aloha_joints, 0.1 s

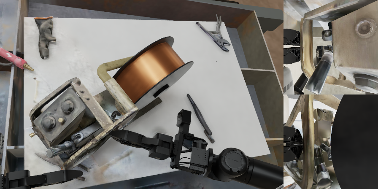R joints -28 -48 75 -109 -124 7 18, 326 83 177, 31 95 -5, -1 -5 -100, 0. L joints 16 68 -17 -98 98 51 -55, 228 177 159, 11 -99 -6, 1 -6 100, 0. Camera 166 195 850, 37 -27 -89, -9 -96 26
[0.283, 1.184, -0.295, -1.713, 1.706, 0.896, -0.952, 0.00, -0.495, -0.846, 1.310, -1.904, -2.158, 0.117, 0.316, 0.00]

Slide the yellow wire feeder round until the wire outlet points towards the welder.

[0.238, 1.173, -0.291, -1.687, 1.701, 0.905, -0.964, 0.00, -0.494, -0.842, 1.292, -1.900, -2.163, 0.076, 0.303, 0.00]
